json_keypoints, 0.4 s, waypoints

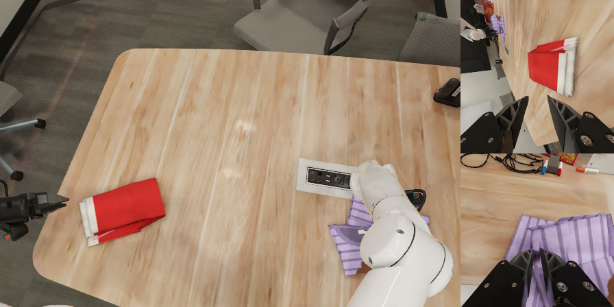R 489 -478 63, 0 -60 -80, -99 -10 8, 12. L 312 484 127, 50 -65 -57, -27 50 -82, 33. Camera 90 -53 1054, 45 10 -89, 21 -98 0
{"right": {"points": [489.7, -405.5, 158.4, 504.8, -476.0, 61.2, 473.5, -479.2, 63.8]}, "left": {"points": [252.0, 562.8, 195.2, 304.9, 497.6, 105.6, 319.2, 470.9, 149.1]}}

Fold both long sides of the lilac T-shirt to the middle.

{"right": {"points": [524.4, -367.4, 222.0, 544.1, -432.5, 122.7, 524.2, -434.4, 122.0]}, "left": {"points": [252.2, 563.0, 195.5, 305.0, 498.2, 105.2, 319.7, 470.8, 149.8]}}
